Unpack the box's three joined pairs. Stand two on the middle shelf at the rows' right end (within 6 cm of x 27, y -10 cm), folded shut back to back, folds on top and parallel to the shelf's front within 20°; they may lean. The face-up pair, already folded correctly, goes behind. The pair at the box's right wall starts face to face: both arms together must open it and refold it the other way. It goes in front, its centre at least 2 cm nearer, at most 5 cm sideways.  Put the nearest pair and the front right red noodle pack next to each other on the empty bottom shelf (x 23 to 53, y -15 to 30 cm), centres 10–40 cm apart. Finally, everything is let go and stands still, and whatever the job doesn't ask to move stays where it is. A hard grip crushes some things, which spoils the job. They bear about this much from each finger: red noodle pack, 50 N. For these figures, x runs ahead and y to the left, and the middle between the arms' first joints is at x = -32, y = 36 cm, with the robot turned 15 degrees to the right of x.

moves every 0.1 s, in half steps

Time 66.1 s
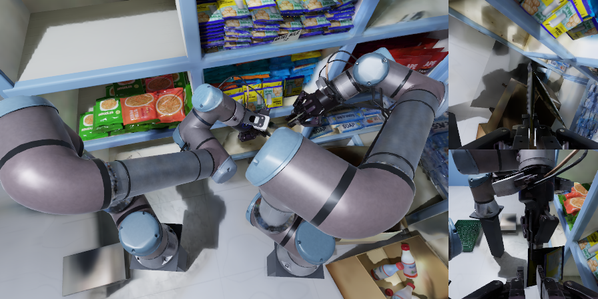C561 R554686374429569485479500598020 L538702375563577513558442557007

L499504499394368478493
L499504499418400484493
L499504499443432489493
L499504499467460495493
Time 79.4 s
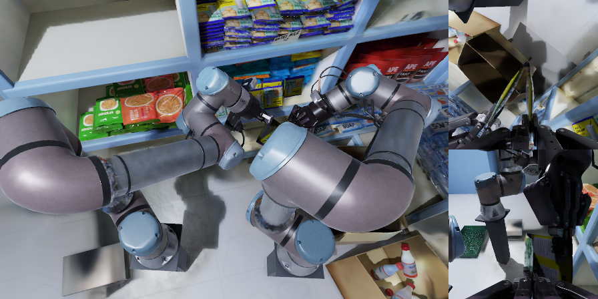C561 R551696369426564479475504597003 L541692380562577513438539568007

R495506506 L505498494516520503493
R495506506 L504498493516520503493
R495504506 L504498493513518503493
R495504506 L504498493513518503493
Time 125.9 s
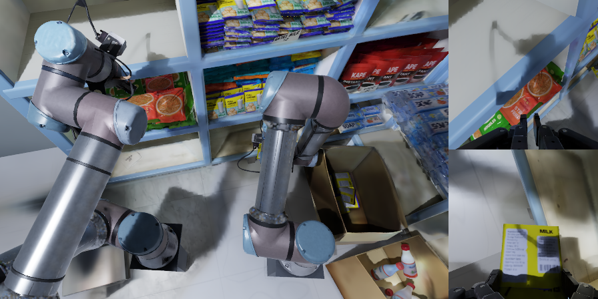C561 R561802411515598516513482598082 L429652384501588547585524453012

R481566606537578522490
R479568605537580525490
R476572602536580529490
R473574599537580533490
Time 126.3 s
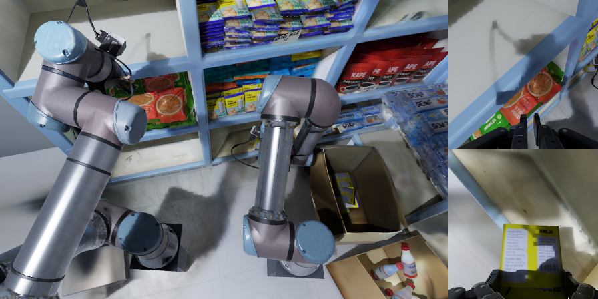C561 R558811425512595528549470582082 L429652384501588547585524453012

R472574595538580536490
R471574590536580537490
R470574583535578539490
R471574575534574540490
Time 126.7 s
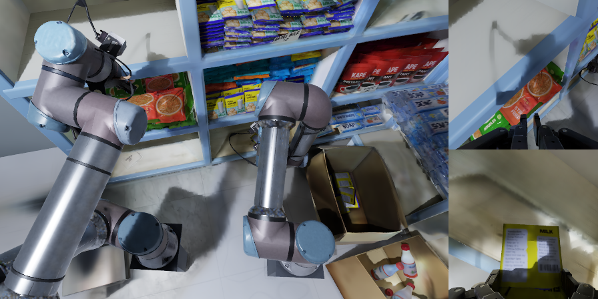C561 R555820436509592539577469555082 L429652384501588547585524453012

R469572568532572542490
R468568560531568543490
R469564553529564542490
R470560546526558539490
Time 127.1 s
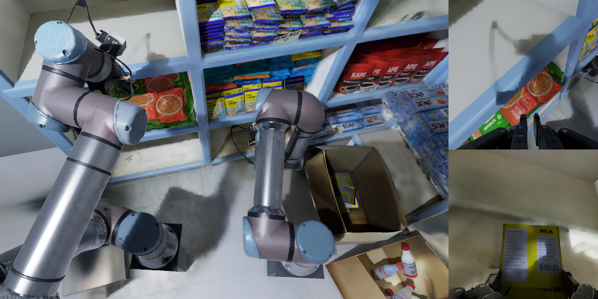C561 R552828444506587549594478526082 L429652384501588547585524453012

R472556537525552538490
R475550531522546536490
R477544525517540532490
R480536520514532529490
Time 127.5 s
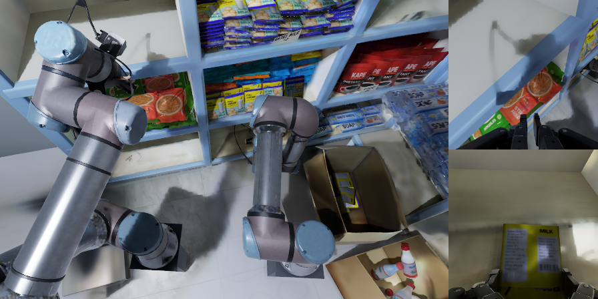C561 R549834448505583555599490507082 L429652384501588547585524453012

R482530514511526523490
R488522508507518517490
R490514505505512510490
R495508503503506505490
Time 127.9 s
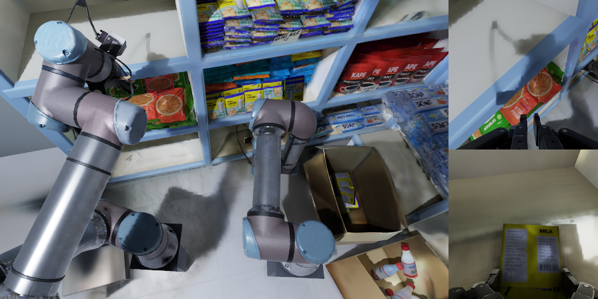C561 R547837450503581558600499496082 L429652384501588547585524453012

R496506499
R497504497
R497502497
R497502497
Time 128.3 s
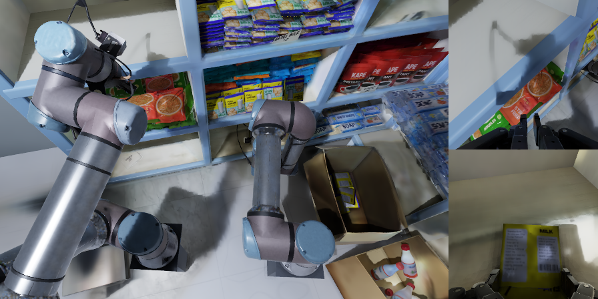C561 R547837450503581559600500495082 L429652384501588547585524453012

R497502497
hold
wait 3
R500502500499500501514
R500502500499502501506
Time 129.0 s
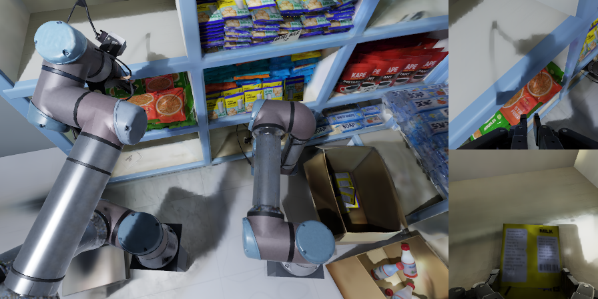C561 R547837450503581559600500495082 L429652384501588547585524453012

R501502499499500501506
R501502499499500501506
R501502499500500500505
hold
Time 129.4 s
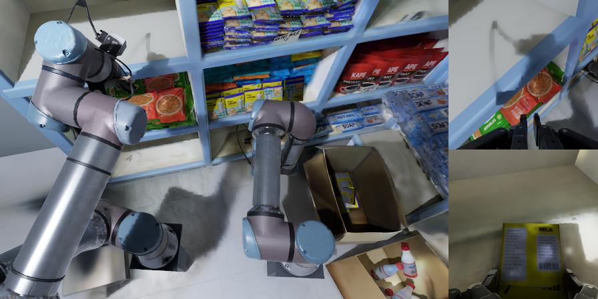C561 R546838450502581559600501495087 L429652384501588547585524453012

R504498501
R504498501
hold
hold
